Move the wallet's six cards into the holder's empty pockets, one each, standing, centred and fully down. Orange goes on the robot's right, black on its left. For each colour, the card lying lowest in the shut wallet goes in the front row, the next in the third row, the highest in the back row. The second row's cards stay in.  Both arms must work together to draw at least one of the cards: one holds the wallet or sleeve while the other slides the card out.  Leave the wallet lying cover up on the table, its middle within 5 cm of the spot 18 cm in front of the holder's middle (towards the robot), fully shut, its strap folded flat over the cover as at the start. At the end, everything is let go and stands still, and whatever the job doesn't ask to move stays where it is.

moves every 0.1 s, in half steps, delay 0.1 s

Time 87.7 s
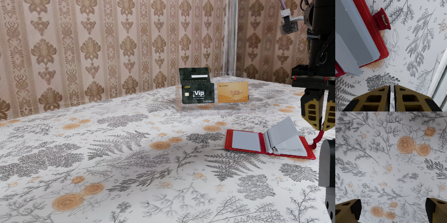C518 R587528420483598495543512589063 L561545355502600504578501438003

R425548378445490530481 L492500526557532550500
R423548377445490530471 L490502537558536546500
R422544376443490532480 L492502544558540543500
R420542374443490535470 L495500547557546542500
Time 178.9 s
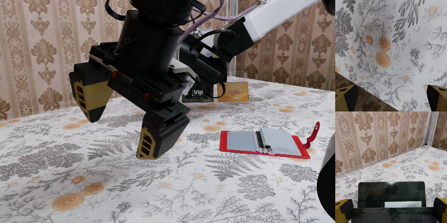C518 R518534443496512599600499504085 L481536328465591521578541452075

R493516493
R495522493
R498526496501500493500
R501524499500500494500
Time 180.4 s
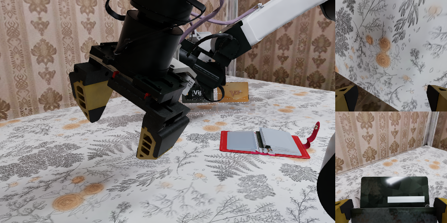C518 R517535442496511599600498504085 L481536328465591521578541452075

R502506486
R504510487
R504512487
R504512487500498494500
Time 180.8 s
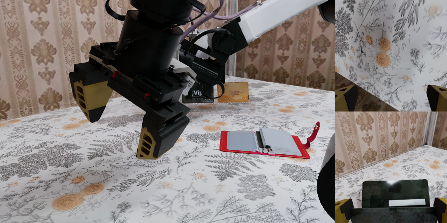C518 R517534442497512599600500503085 L481536328465591521577541452075

R502510489
R501510490
R501510490
R500508492
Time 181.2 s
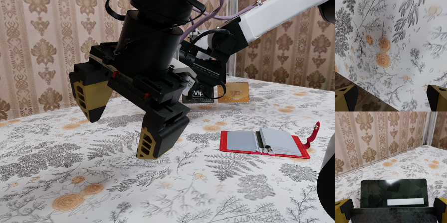C518 R517534441497512599600500503085 L481536328465591521577541452075

R501508493
R501506496
hold
hold
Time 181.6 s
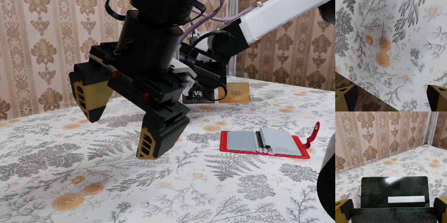C518 R517535440496512599600498504085 L481536328465591521577541452075

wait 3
R502498504503500500500
R500498506
R502498507504500498500
R499490507
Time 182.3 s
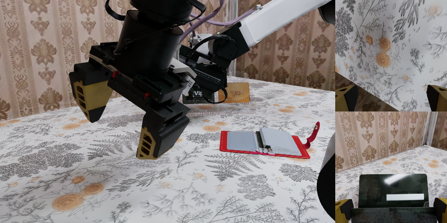C518 R517536440497510599600498503085 L481536328465591521577541452075

R499490510500498500500
R499488510499498499500
R499488510
R496488510497496497500
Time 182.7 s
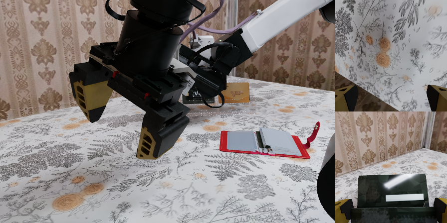C518 R517536440498505600600499502085 L481536328465591521577541452075

R496488510496496499500
R496488510496494499500
R495488509494494497500
R495488509494494497500
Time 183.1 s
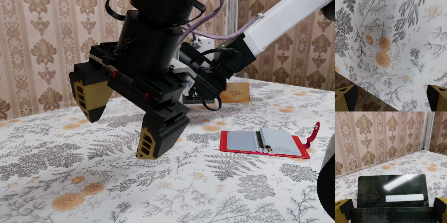C518 R518536440498503600600499502085 L481536328465591521577541452075

R495488509494494497500
R495488509496492496500
R495488509497492497500
R495488509499494499500
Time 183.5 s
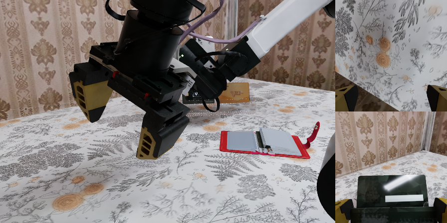C518 R518536440497504600600498503085 L481536328465591521577541452075

R493488507
R495490506
R499492504
R503492503500502506500
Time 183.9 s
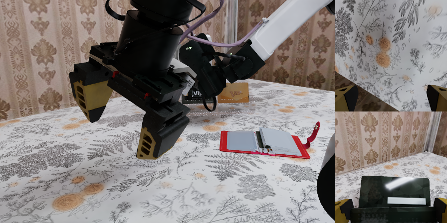C518 R516536441494505600600494506085 L481536328465591521577541452075

R504494501502504507500
R506494500500504506500
R506494500500504506500
R506494500
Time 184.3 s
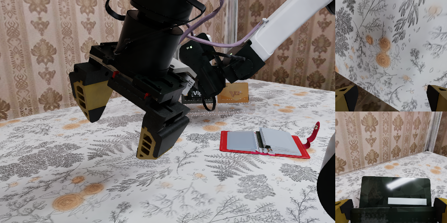C518 R516536441494505600600496506085 L481536328465591521577541452075

R503490500
R500488500
R500490500
R500490500
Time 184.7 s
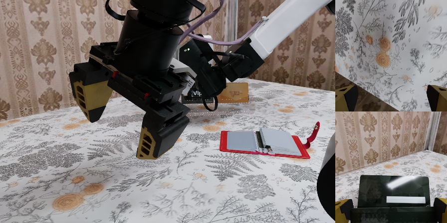C518 R517536441494506600600496506085 L481536328465591521577541452075

R500492500
R500492500
R500496500
hold
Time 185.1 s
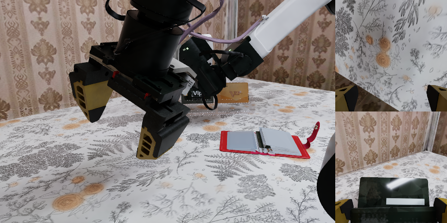C518 R517536441495505600600496505085 L481536328465591521577541452075

hold
hold
hold
hold
R500500500501498501514
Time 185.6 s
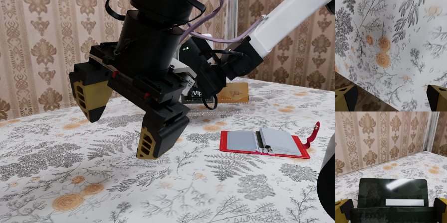C518 R517535441496505600600496505085 L481536328465591521577541452075

R500500500501498501507
hold
R504506498
R503504500
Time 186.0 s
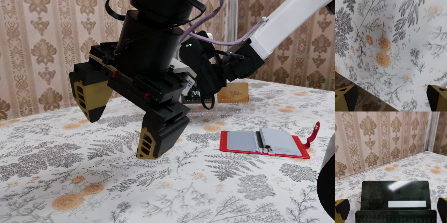C518 R516535441495504600600499505092 L481536328465591521577541452075

R503504500
R503504500
hold
hold
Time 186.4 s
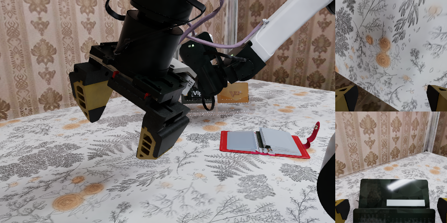C518 R517535441495504600600497505092 L481536328465591521577541452075

hold
hold
hold
hold
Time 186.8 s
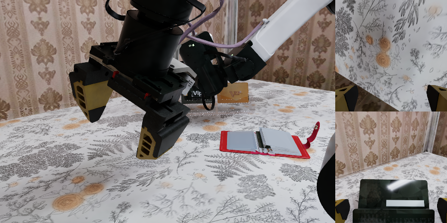C518 R517535441495504600600497505092 L481536328465591521577541452075

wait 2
R500498497497500500500
R500492492
R500486489
R495478485494500503500
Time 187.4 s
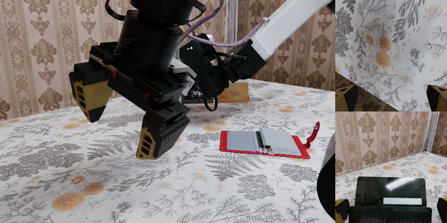C518 R518536441495505600600495505092 L481536328465591521577541452075

R494476486494500503500
R495478487494500503500
R502492486493500499500
R504504484491498495500
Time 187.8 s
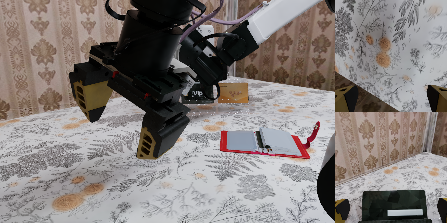C518 R517530441497506600600500503092 L481536328465591521577541452075

R502508480488498492500
R502522477488496489500
R506530473482496484500
R512542473478494477500
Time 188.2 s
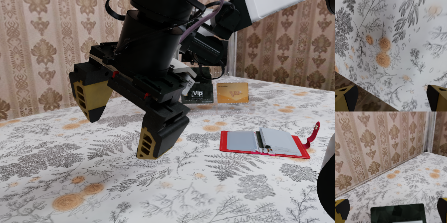C518 R516521441496510599600507503092 L481536328465591521577541452075

R515540473472494477500
R522536474471492476500
R527538476472490474500
R533534479474486476500
